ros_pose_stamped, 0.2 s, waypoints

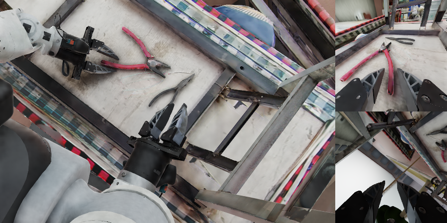R 249 -144 887, 99 1 -10, -7 76 -65, 29. L 356 101 583, 24 -83 -50, -97 -21 -11, 31. Camera 51 -234 1721, 22 11 -97, 47 -88 0
right_pose: {position: {x: 0.2493, y: -0.1441, z: 0.8871}, orientation: {x: -0.262, y: 0.695, z: -0.231, w: 0.629}}
right_gripper: {position: 0.0291}
left_pose: {position: {x: 0.3557, y: 0.1007, z: 0.5828}, orientation: {x: 0.656, y: -0.564, z: 0.420, w: 0.275}}
left_gripper: {position: 0.0306}

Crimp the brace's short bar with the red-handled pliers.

right_pose: {position: {x: 0.2494, y: -0.1441, z: 0.8872}, orientation: {x: -0.261, y: 0.695, z: -0.231, w: 0.628}}
right_gripper: {position: 0.0301}
left_pose: {position: {x: 0.3556, y: 0.1010, z: 0.5863}, orientation: {x: 0.655, y: -0.564, z: 0.421, w: 0.275}}
left_gripper: {position: 0.0322}
